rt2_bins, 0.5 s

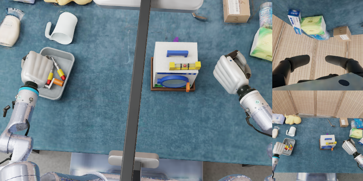R 425 -292 251, 65 -52 -56, 53 83 -16, 29, tips 2 100 113, -10 127 139, -17 88 82, -34 80 76, -54 84 76. L 376 360 154, 23 34 -91, 95 -29 13, 49, tips -8 94 129, 7 135 148, 12 80 78, 30 77 73, 48 81 67. Camera 2 -10 1221, 30 3 -95, 9 -100 0

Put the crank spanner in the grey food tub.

0 128 128 128 128 128 128 180 128 128 128 128 128 128 128 128 128 128 128 128 128 128 128 128 129 130 127 128 127 102 128 128 128 128 128 128 128 128 128 128 128 128 128 128 128
